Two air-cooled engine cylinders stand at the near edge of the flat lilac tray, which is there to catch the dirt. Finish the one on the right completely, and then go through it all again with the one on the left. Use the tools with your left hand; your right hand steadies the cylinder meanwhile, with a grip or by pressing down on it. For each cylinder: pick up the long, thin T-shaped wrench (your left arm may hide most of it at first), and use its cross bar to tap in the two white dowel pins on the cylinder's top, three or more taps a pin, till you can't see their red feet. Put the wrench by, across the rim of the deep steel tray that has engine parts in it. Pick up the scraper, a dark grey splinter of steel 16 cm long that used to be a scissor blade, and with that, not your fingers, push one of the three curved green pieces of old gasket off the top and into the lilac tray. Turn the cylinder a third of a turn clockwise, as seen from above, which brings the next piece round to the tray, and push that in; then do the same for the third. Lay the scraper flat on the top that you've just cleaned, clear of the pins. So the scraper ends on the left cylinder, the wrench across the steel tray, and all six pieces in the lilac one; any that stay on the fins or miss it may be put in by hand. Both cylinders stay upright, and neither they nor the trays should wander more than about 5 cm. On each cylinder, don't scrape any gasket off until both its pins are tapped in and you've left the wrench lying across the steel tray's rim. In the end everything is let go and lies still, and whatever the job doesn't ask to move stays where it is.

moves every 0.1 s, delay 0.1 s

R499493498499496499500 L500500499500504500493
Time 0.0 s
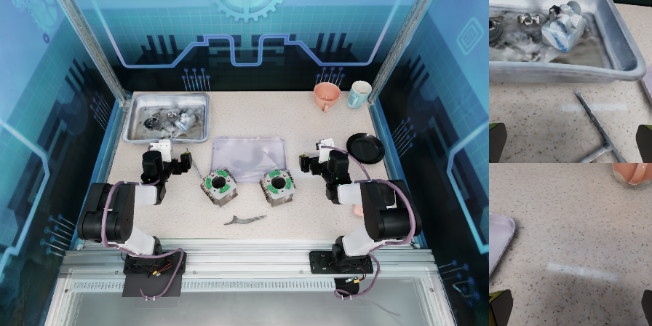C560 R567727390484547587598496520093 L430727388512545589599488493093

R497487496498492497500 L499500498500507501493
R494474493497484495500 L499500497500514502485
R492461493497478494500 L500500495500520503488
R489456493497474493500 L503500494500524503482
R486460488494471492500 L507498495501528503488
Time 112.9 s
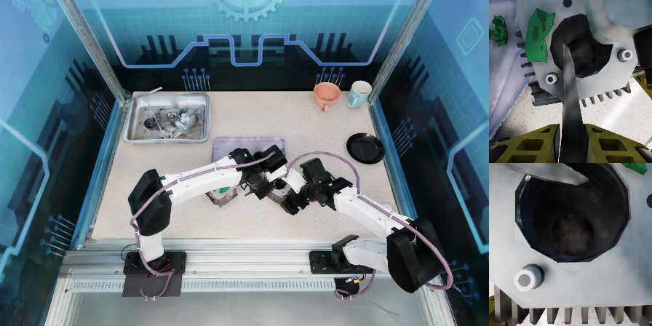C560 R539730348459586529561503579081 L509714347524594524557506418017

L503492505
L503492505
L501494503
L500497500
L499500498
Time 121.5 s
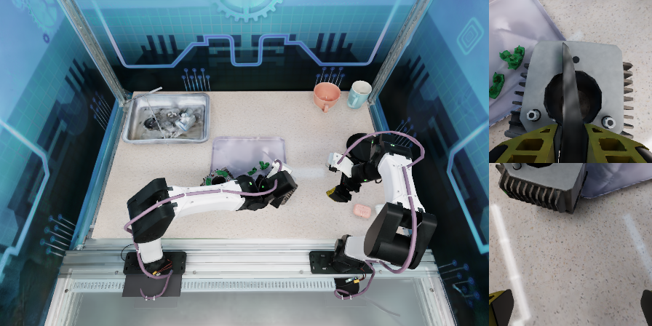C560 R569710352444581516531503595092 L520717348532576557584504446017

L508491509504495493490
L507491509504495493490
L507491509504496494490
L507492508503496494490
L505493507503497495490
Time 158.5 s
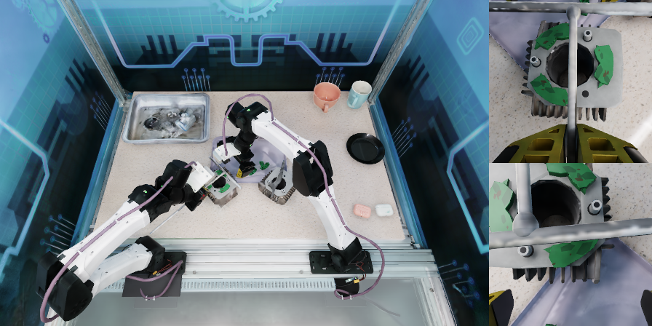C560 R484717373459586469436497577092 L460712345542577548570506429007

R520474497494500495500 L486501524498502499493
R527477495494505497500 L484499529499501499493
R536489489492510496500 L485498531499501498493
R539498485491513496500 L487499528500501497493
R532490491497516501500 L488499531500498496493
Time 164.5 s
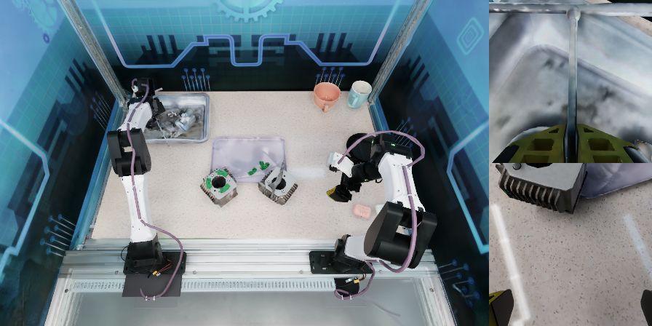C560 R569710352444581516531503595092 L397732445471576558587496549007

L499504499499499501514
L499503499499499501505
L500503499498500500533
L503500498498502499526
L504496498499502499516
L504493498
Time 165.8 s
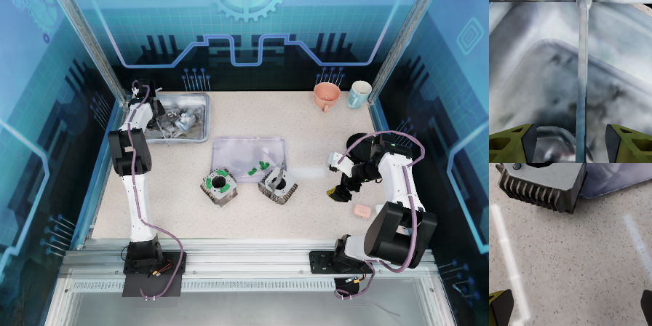C560 R569710352444581516531503595092 L396733444469578555586498551054

L516422479
L515430481503502500500
L522437479504504500500
L532454476503506500500
L539469471500507500500
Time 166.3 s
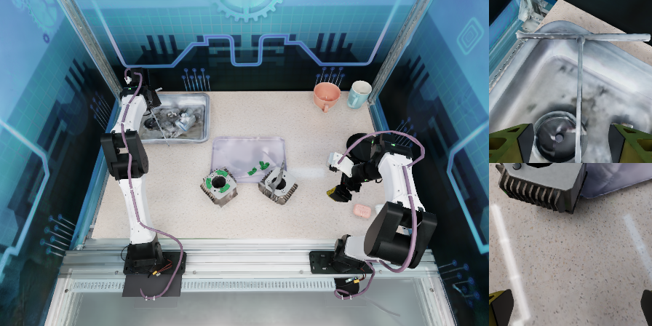C560 R569710352444581516531503595092 L399715438469576557587498550054

L545476471500509500500
L545476474502510500500
L544476475504510500500
L534474484506508500500
L534473486508509500500
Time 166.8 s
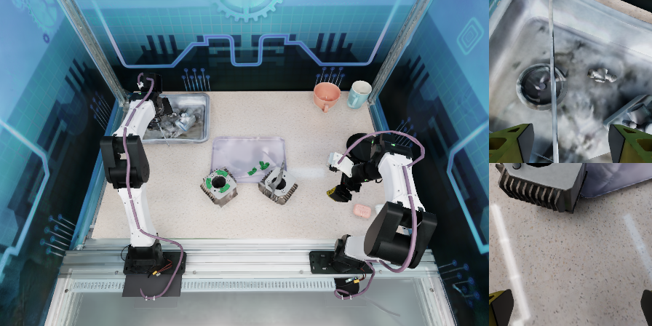C560 R569710352444581516531503595092 L413714427475580555591500542054

L537474485508509500500
L543476479507511500500
L537475486507509500500
L536474486507509500500
L535476484507509500500
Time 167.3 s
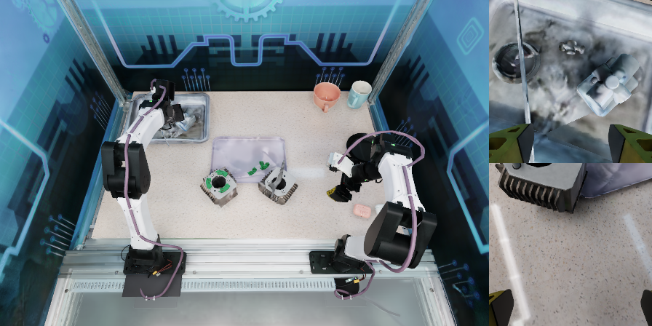C560 R569710352444581516531503595092 L425712420480578559595499533054

L540479477506510500500
L534478482506509500500
L535477484507509500500
L534478483507509500500
L539480477506509500500
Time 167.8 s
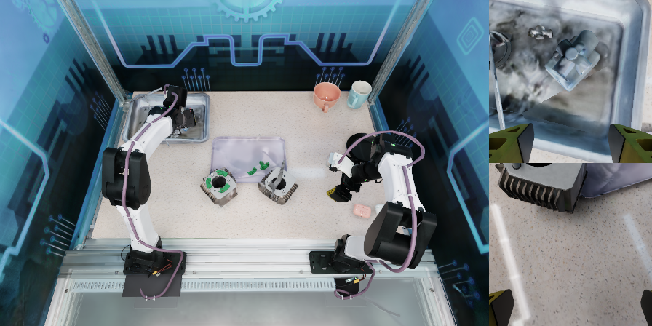C560 R569710352444581516531503595092 L438711412487577562598498522054

L532480482506508500500
L533479482506508500500
L532480481506507500500
L536481476506508500500
L531481480506507499500
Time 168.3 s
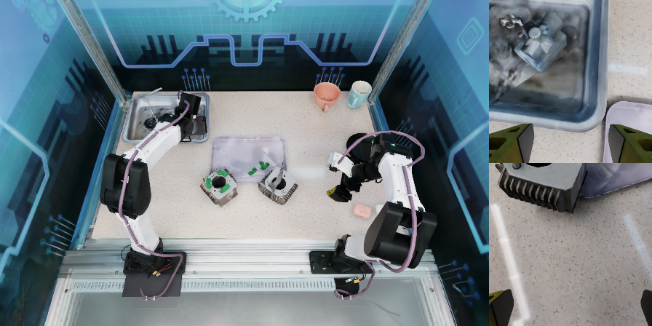C560 R569710352444581516531503595092 L450710405493577564599499512054

L531480480506507499500
L531481480506506499500
L536482476505507499500
L530483480505506498500
L529483480505506498500
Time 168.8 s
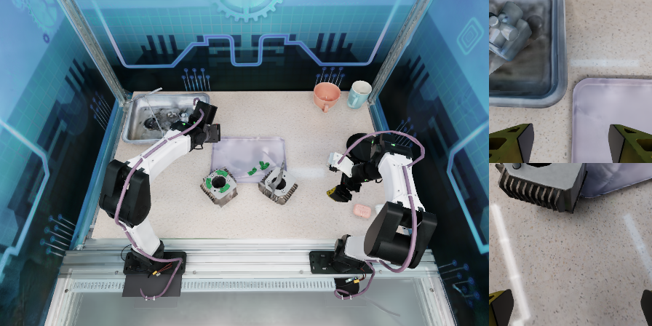C560 R569710352444581516531503595092 L463708398500576565600500500054

L529484478505505499500
L534483475505507499500
L529484478504506499500
L528484478504506498500
L527485477504505499500
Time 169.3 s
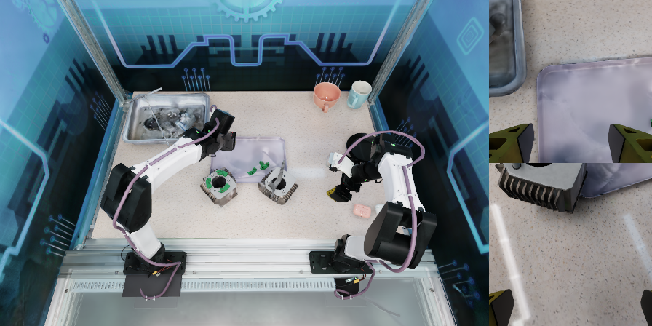C560 R569710352444581516531503595092 L477707390508575566599499489054

L532485474504506499500
L527485476504506499500
L526485477503506499500
L526484477503506499500
L532484474503506499500
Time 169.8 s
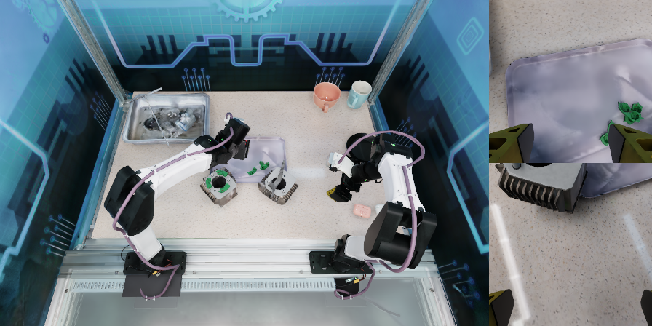C560 R569710352444581516531503595092 L488707382513574566598500480054

L527484478503506499500
L528483479503506499500
L529484480503505499500
L534484477503506500500
L529489480502506500500
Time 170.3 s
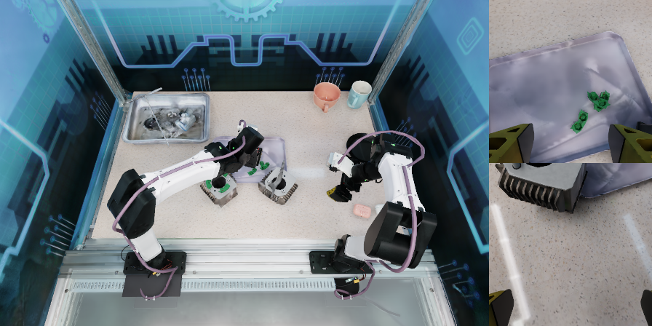C560 R569710352444581516531503595092 L501703374522571567595499470054

L528497480501505502500
L528501480500504502500
L531500480500504502500
L533503477500504502491
L528506479501502501491
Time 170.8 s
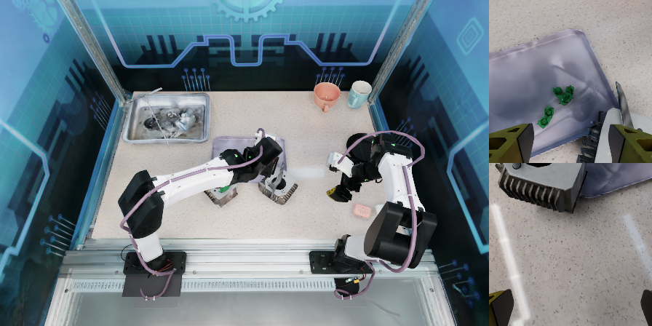C560 R569710352444581516531503595092 L514704366527571565592499462051

L519507485501500502495
L515507488501499501492
L514503492501499500492
L514501492
L514500493
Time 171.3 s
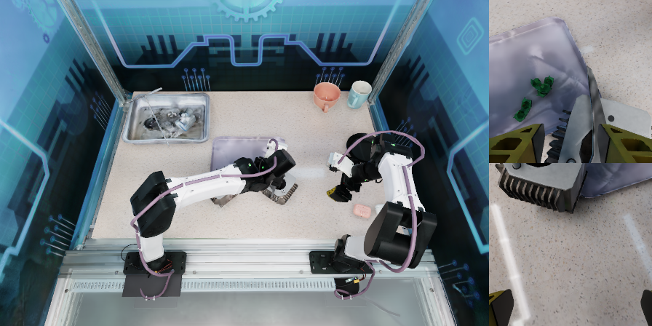C560 R569710352444581516531503595092 L520709361526572564592501461039

L512499494
L512498495
L512497496
L512497495
L512497495
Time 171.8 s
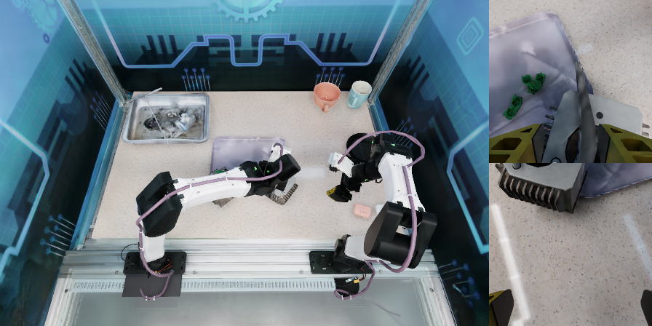C560 R569710352444581516531503595092 L522711359526572564592501461039

L511496496
L510495497
L508494498
L506493499
L506493499
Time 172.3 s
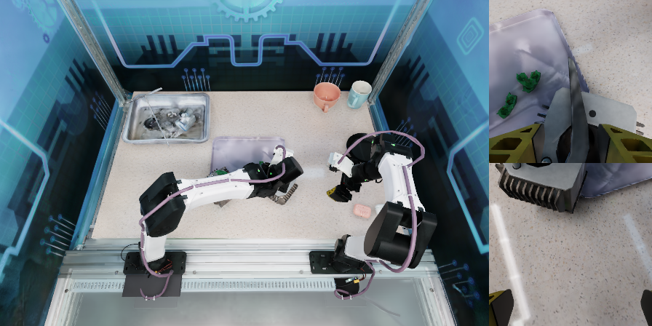C560 R569710352444581516531503595092 L524712358526572564592501461039

L506493499
L506494499
L503497499
hold
hold
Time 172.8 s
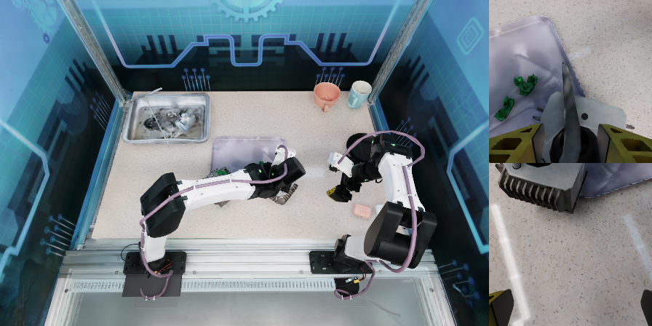C560 R569710352444581516531503595092 L525710358527571565592501461039

hold
L500505501500500500495
L501510502500500500495
L501516503
L500521503
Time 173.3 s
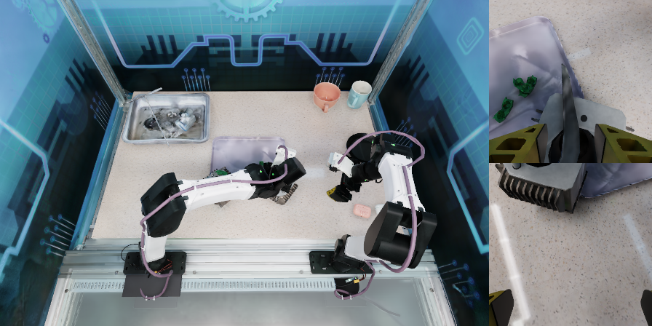C560 R569710352444581516531503595092 L526711359527570566592500461035

L498521502
L496522501
L496520501
L495518501
L495518501
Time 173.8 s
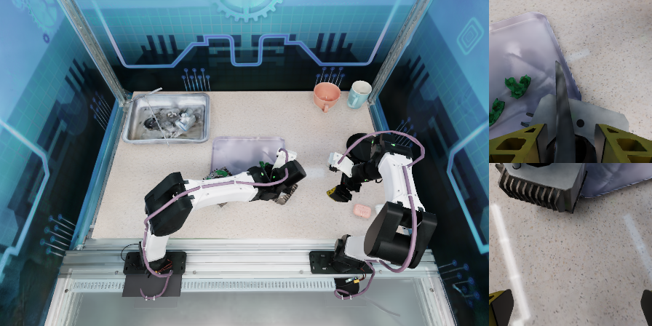C560 R569710352444581516531503595092 L528716359528570566592499461035

L494518500
L494517500
L493516500
L494516500
L494514500
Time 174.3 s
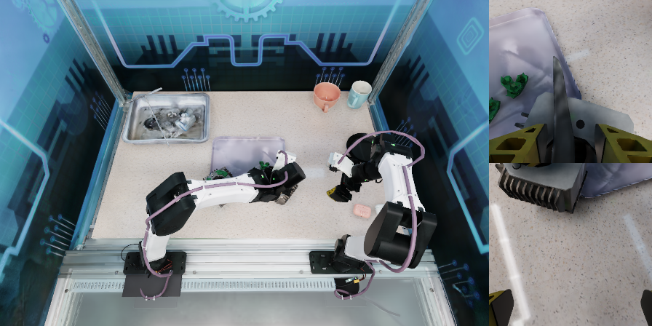C560 R569710352444581516531503595092 L528718359528570566592499461035

L493513500499500503500
L493512500499500503500
L493511499499500503500
L493511499499500503500
L492511500499500503500
L493509500
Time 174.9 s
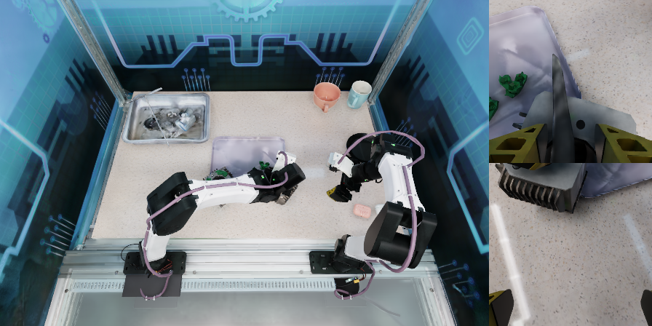C560 R569710352444581516531503595092 L527720359528570566592500462035

L496506499
L499502500
L498502500
L499502500
L498502499
L498502499
L498502499
L498502499
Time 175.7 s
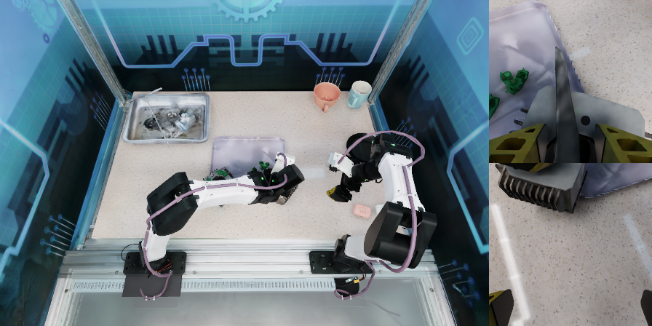C560 R569710352444581516531503595092 L527721359527570566592500462035

L498502499
L498502499
L498502499499500501492
L498502499499500501492
L498502499499500501468
L499502499499501501472
L499502498499501501483
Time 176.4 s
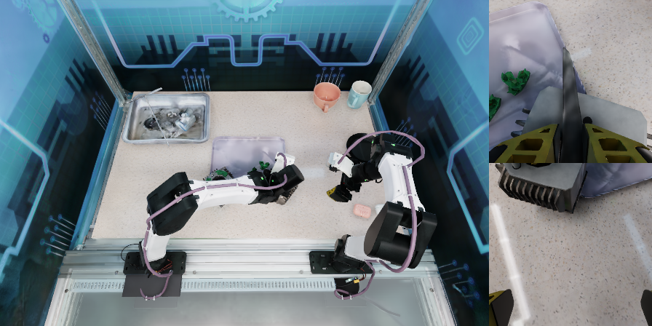C560 R569710352444581516531503595092 L526721359527570566593501462017

L500502498499501501483
L500501498499501501483
L500493498
L500484498
L495470499499502501490
L490457500499504501490
L488447501499505499490
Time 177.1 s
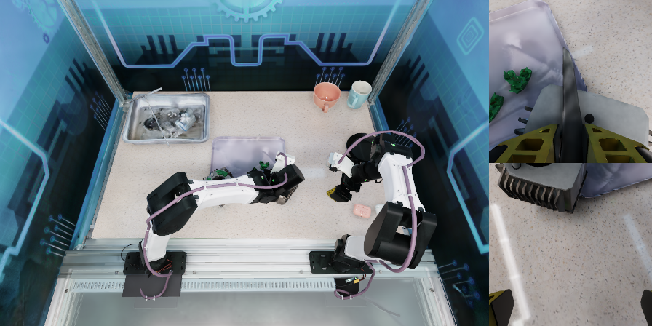C560 R569710352444581516531503595092 L525721359525572565592503461017

L478443503500510499490
L474439505501514497490
L477444504502515496490
L471459502501519499490
L469473499500524501490
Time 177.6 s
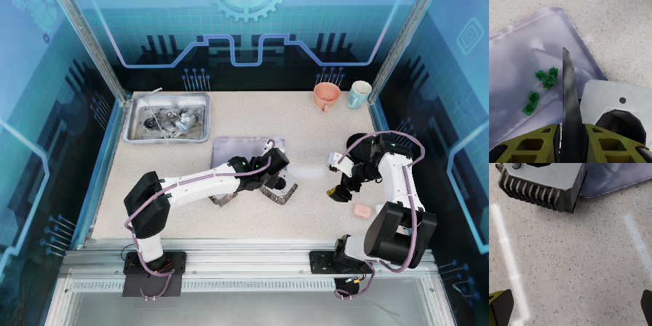C560 R569710352444581516531503595092 L513708361530576558586505449017

L478480498500520501490
R487498497500503499500 L477477499501521499490
R475496495500505499500 L478474499501524498490
R463495492500508499500 L474475498501525498490
R457495490499510499500 L474473501502523498490
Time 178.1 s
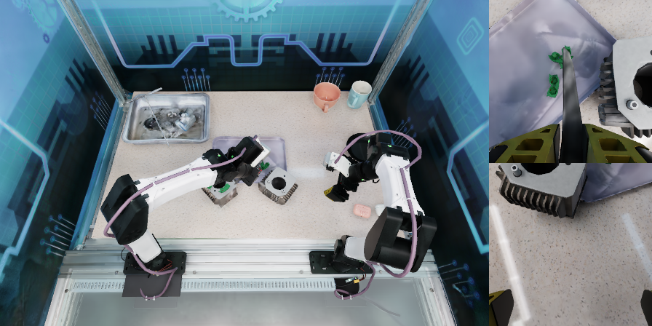C560 R564709351445582517532501595092 L497708363535582545572508431017

R457497491498513499500 L480474498502523498490
R472499497497513499500 L491477494502519497490
R473501499498515499500 L490479494502519497490
R471502500498516499500 L486479495502519498490
R461501497499515499500 L479478497502520498490
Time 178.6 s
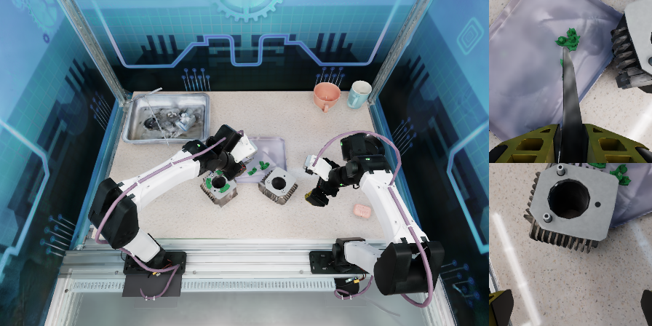C560 R550707347447583518539504592092 L488707364540585535558507419017

R472499500501513499500 L486477498503516497490
R474501504502516499500 L487476497503517497490
R471503504502517499500 L487475496503519497490
R461503501502516499500 L481474498503520497490
R472500504503514500500 L488471501505515496490
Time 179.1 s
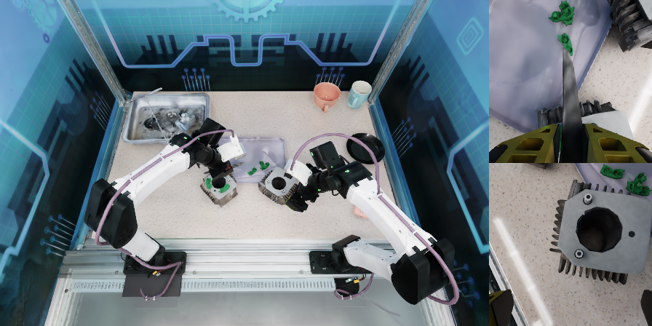C560 R536708342452585520546505589092 L478709364541588524543505410017

R472501508503516500500 L490469501505517495490
R468501508503517500500 L489470500505519496490
R458500505504516500500 L483471502504520496490
R466495508505514502500 L488475502504516497490
R465489513507516504500 L489479499502517497490
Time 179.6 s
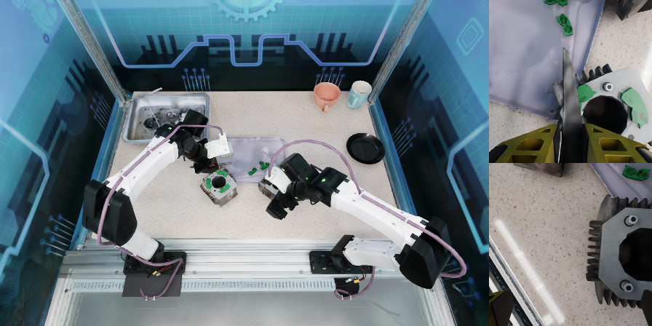C560 R522712337459589521555506583092 L467705366543589516526505403017

R461488512508516504500 L488483499501518498490
R451490507507515504500 L481484500500519499490
R462491508506513504500 L487484501501515498490
R463490510506514505500 L487484498501517499490
R461490509506515504500 L486485497500518499490
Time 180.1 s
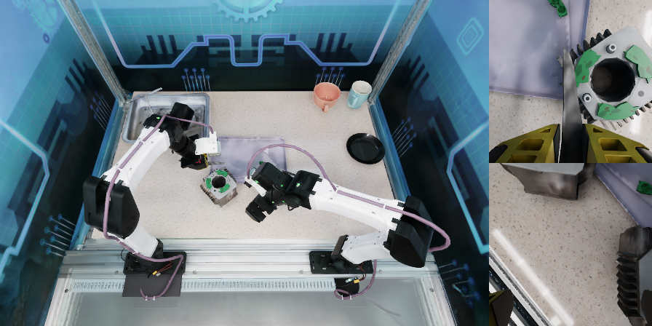C560 R510712337464589526565504576092 L460704368542591507509504400017

R451491504506514504500 L480485499500519499490
R462492504506512504500 L486486499500515498490
R468500510506512504500 L488486497500515498490
R471505515506511504500 L491485496500514498490
R469507515506509504500 L491485497500512498490
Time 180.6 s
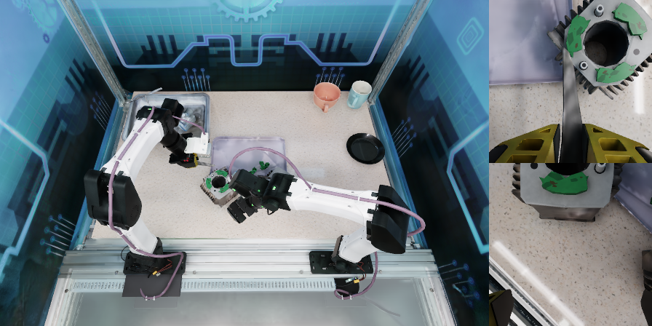C560 R498714337468590530572502569092 L452704369539592498491502400017

R472508515506506505500 L496486497500508498490
R477504515506504506500 L501487496500506497490
R480502516506503506500 L503487497500504497490
R482502516506503506500 L504487499500502497490
R484501515506503505500 L504487500501501497490
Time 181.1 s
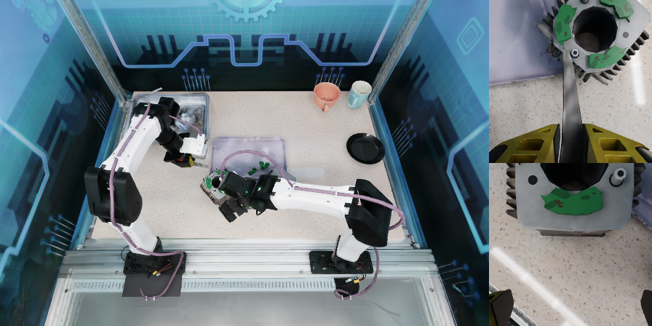C560 R492720339469590531574502568092 L450703369539592495484501401017

R485501513506503505500 L504488500501500497490
R487501513506502504500 L504490499501500497490
R488502514505502504500 L503492499
R489502514505502503500 L502494499
R490502514505502503500 L501496500
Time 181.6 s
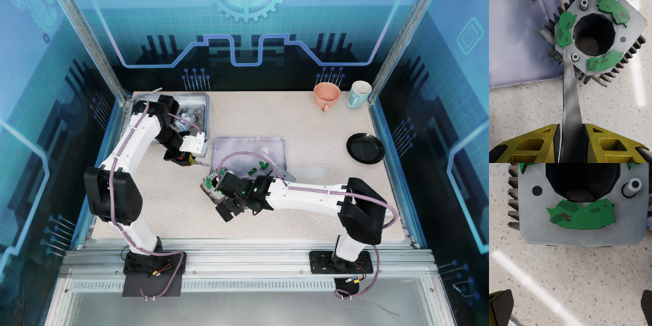C560 R490723340468589532574503568092 L451701369540591495484502401017

R491500513505502503500 L500498500
R491497512505502504500
R492496511505502504500
R493496511505502503500
R494496510505502503500
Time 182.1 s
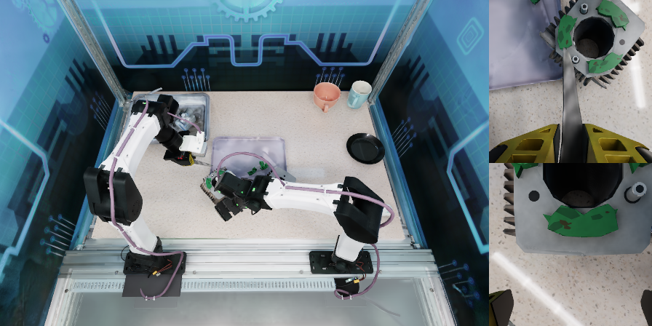C560 R489723341468589532574503567092 L451701369541591495484502401017

R494496510505502503500
R495497509505502502500
R497498507503502501500
R499499505
R499499502
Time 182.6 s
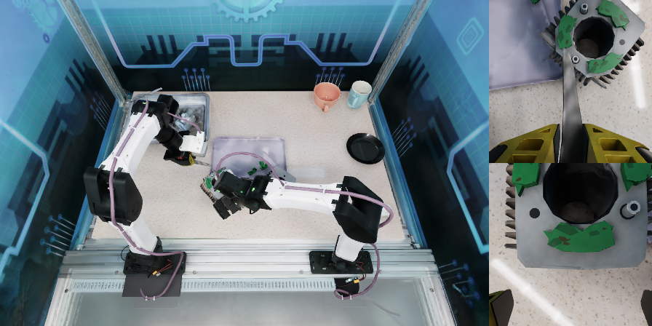C560 R488723343467587535575502566092 L451701369541591495484502401017

R499498501
R499498500
R499498500
hold
hold
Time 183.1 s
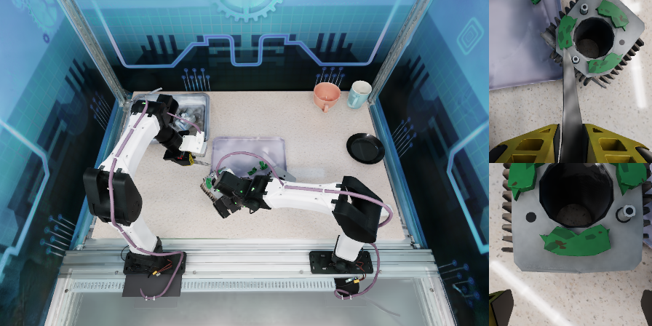C560 R487723343466587536575501566092 L451700369541591495484502401017

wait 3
R501503501500499500500 L503503495
R502505502 L505506490
R501509504 L508511483
R500512505 L510513483
R501514503 L512512487
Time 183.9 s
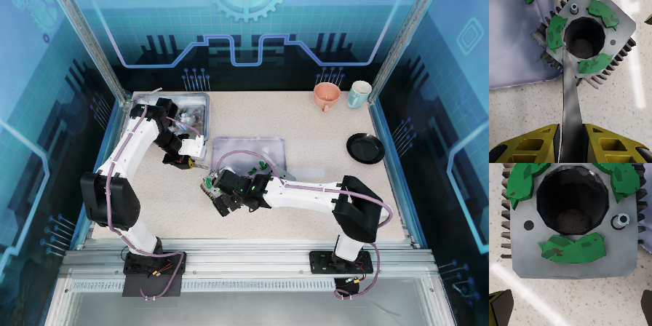C560 R487722345466586537576502565092 L451702365541591495484502401017

R500516502499497499500 L511513492
R499515501499497499500 L508513496
R500516500499497499500 L507513497
R500517499498497498500 L507511499
R500516498498497499500 L507511499
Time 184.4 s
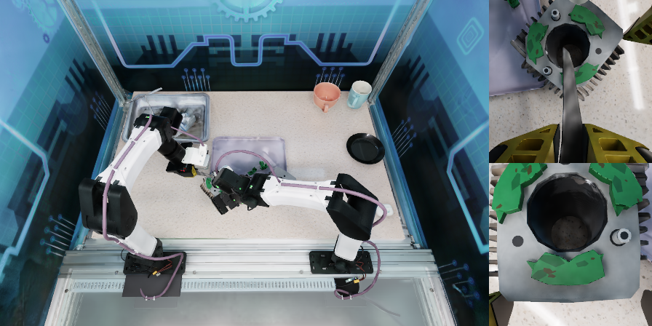C560 R486725348465586538576502565092 L453705360541591495483502401017

R500517498498497498500 L506511499
R499516498498497499500 L506511498
R499516499498497499500 L506510499
R500513498498497499500 L505508500
R501510497498497499500 L504506501
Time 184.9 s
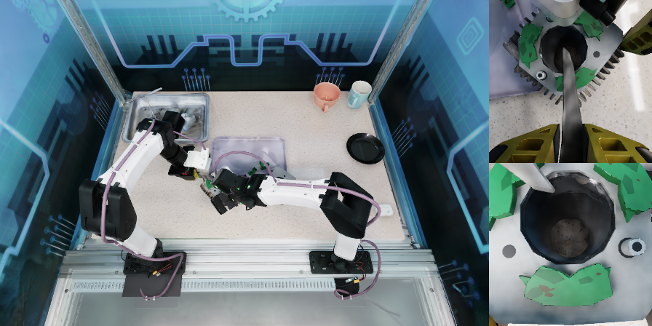C560 R485728349466586538576501566092 L454708359541591495483502401017

R502508496498498499500 L504505501
R502508496 L504505500
R502508496 L503505500
R502508496 L503504500
R502508496 L501502501
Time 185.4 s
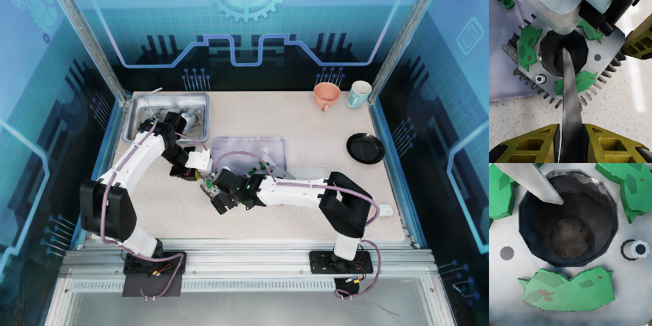C560 R485728349466586538575501566092 L455709359541591495484502401017

R502507496
R502506497
R502503498
hold
hold
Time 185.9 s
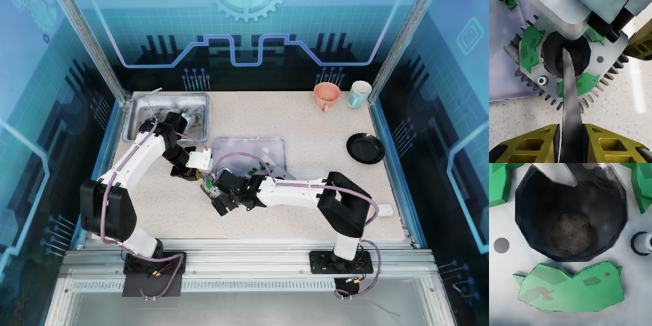C560 R485730348466587536574502567092 L455709359542591496485503401017

hold
hold
R500499500500500500460
R500499500500500500460
R501499501501500500472
R501499501501501500472
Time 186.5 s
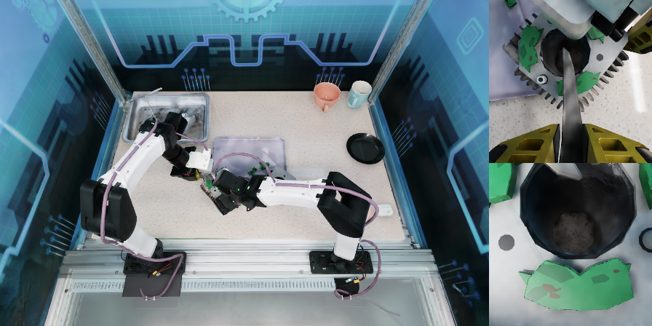C560 R485731347465587535574502567076 L455709360541591496485503401017

R501499501501501500471
R501499501 L501503500500500501490
R501499501 L502505501500499502490
R501499501 L504508502501498504490
R501499501 L505509505502497505490
R501499501 L504508506502497504490
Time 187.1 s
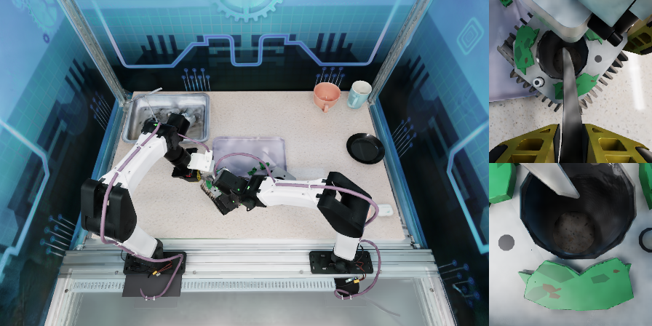C560 R485731347465587535574502567076 L456711359538592496484502401017

R501499501 L503505509502497502490
R501499501 L502503511501497501490
R501499501 L503502512
R501499501 L504502513
R501499501 L505502514
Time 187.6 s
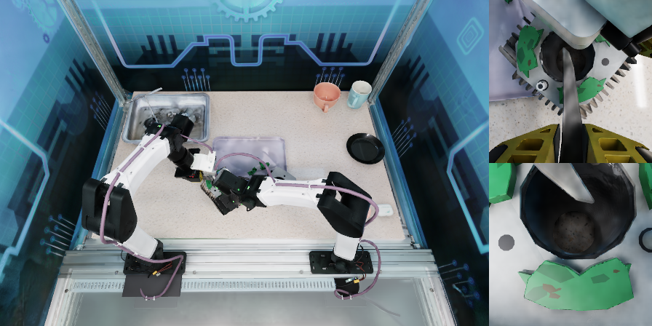C560 R485731347465587535574502567076 L457712360536593498486503401017

R501499501 L505501514
R501499501 L504499513
R501499501 L503499511
L503499511
R501499501 L503500510
